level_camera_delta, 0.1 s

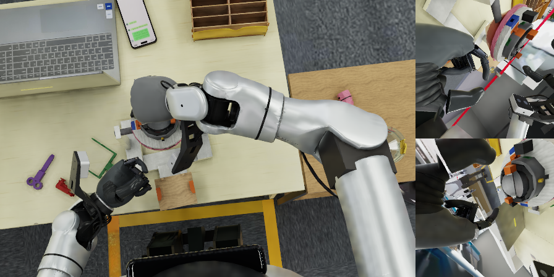R -97 962 257, -4 93 37, -99 -10 14, 82, tips 80 54 137, 77 147 145, 46 91 76, 21 106 83, 1 113 79. L -138 1014 130, 84 -54 -7, -36 -45 -82, 17, tips 58 -112 94, 55 -130 122, 32 -104 59, 13 -114 66, -8 -116 61. Camera 1233, 0 98 20, 100 0 0

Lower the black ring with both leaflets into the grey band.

R500500500500500500503t500501500i500501500m500500500 L500500500500500500503t500500499i500501500
